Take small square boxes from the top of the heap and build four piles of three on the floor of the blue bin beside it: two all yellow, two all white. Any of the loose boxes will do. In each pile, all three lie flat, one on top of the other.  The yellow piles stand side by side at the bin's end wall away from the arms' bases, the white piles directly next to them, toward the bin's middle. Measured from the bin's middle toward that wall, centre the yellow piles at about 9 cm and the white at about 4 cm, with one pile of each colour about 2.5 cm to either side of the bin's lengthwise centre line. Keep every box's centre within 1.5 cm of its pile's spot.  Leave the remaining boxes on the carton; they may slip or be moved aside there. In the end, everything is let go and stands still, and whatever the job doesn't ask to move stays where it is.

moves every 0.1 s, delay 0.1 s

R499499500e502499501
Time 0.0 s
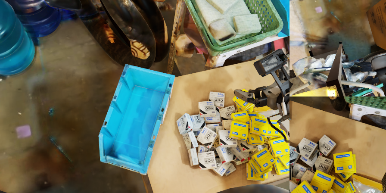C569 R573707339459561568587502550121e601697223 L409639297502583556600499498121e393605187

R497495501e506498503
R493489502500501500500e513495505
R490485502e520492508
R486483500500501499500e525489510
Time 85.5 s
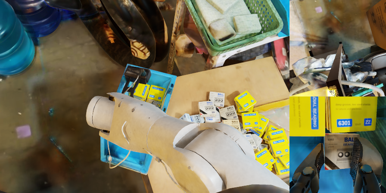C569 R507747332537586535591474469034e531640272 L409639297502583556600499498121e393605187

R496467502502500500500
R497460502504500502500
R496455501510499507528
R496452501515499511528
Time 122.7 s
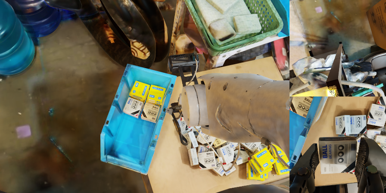C569 R529709322498595532600499509048e553581268 L409639297502583556600499498121e393605187

R462504514502512494490e483525512
R464508513502512493490e486532517
R463512512502513495490
R465518511502512495490
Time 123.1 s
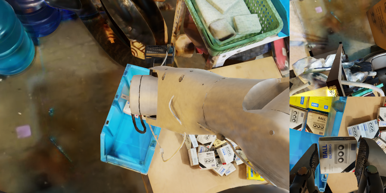C569 R516711328515593534599488488048e545592272 L409639297502583556600499498121e393605187

R468521511501511494490
R479529508501510495490e483552511
R487536504502509496490e489553510
R492541500500509496490
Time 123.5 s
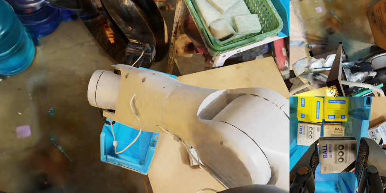C569 R506719332529590533594480472048e536610274 L409639297502583556600499498121e393605187

R496540500500505497490
R499539500
R502531500
R502522502
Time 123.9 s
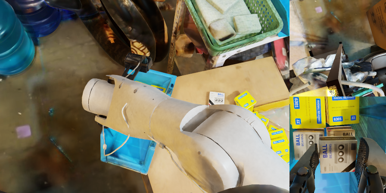C569 R505734333533589531591478466048e532626275 L409639297502583556600499498121e393605187

R501513501
R501509500
R501505500500500500514
R501502500500499500512
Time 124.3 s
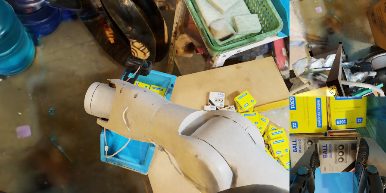C569 R505739333533589531591478466048e532632275 L409639297502583556600499498121e393605187

R501500501500500500510
hold
hold
hold
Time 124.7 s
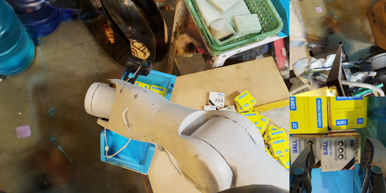C569 R505739333533589531591478466058e532632274 L409639297502583556600499498121e393605187

hold
R501500497501499497494
R501499494502498495494
R500499494502497496484
R502499496501498496487
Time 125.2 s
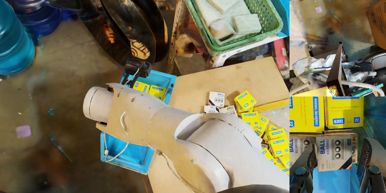C569 R506739332536587534591475467052e531632273 L409639297502583556600499498121e393605187

R503500498501499497484
R502500499500500498490
R501499499500501499495
hold
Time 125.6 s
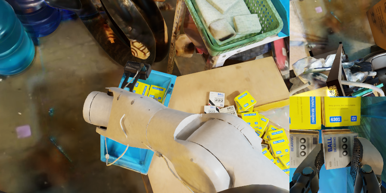C569 R507739332537586535591474468034e531631273 L409639297502583556600499498121e393605187

R499489499
R497480498
R495472501502500501528
R495470502504500502528
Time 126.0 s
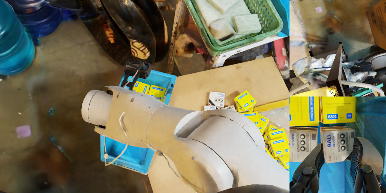C569 R507735331537586535591473468034e531628273 L409639297502583556600499498121e393605187

R494469500510499507518
R494467498514498511500
R496464494515498510500e514455499
R495462493516498510500e518462501
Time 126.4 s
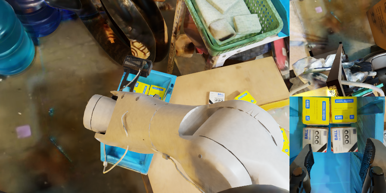C569 R504722331527583550594490467061e532611272 L409639297502583556600499498121e393605187

R495480492507500507500
R500493496
hold
hold
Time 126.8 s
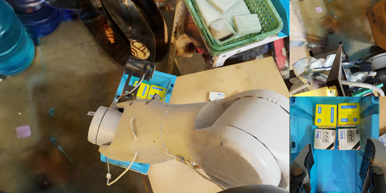C569 R502715329520579558594500467061e536603272 L409639297502583556600499498121e393605187

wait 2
R505500501500501501500e503498502
R519502505499504502500e512496507
R539505508496510504500e523493514
R557507509495515506500e535490519
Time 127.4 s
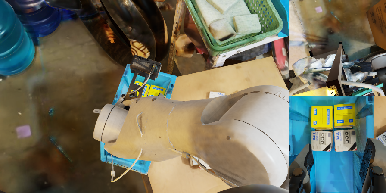C569 R507715330521581556593502463061e540602274 L409639297502583556600499498121e393605187

R570509505493519507500e545488521
R577512496492521509500e554488521
R578514485491523511500e562489518
R575517472489525513500e567492514
